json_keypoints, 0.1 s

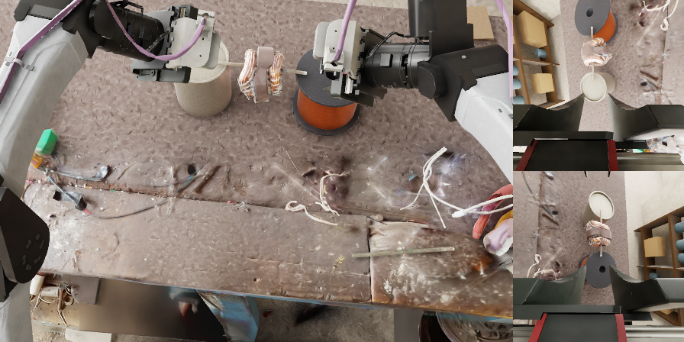R 470 -102 188, 37 77 -52, 88 -12 45, 49. L 496 110 192, 25 -68 -69, -88 14 -46, 48. Camera -4 5 845, 43 0 -90, 0 -100 0
{"right": {"points": [426.4, -195.1, 250.7, 440.1, -98.5, 172.9, 500.7, -106.4, 204.0]}, "left": {"points": [466.2, 191.3, 274.5, 466.8, 114.8, 176.0, 526.2, 105.1, 207.2]}}

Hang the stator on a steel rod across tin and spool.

{"right": {"points": [421.8, -202.0, 259.5, 439.9, -107.9, 179.5, 500.1, -117.2, 212.0]}, "left": {"points": [462.6, 201.7, 288.3, 466.8, 127.1, 188.2, 527.0, 118.7, 220.8]}}
